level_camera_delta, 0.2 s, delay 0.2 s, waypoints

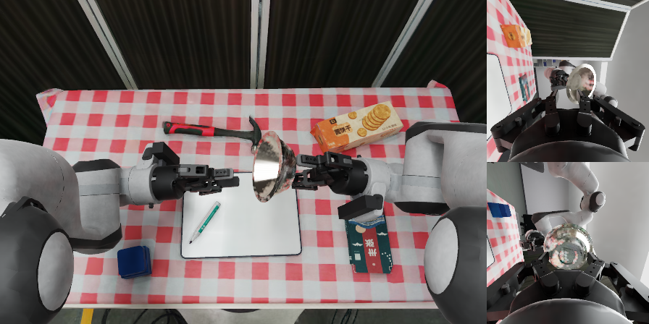R 84 631 255, -94 -34 0, 34 -94 1, 81. L -38 683 256, 98 -21 0, -21 -98 -1, 40. Camera 897, -1 92 39, 100 1 0

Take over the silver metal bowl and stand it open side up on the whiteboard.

R500501500500500500483 L519497499499500501501
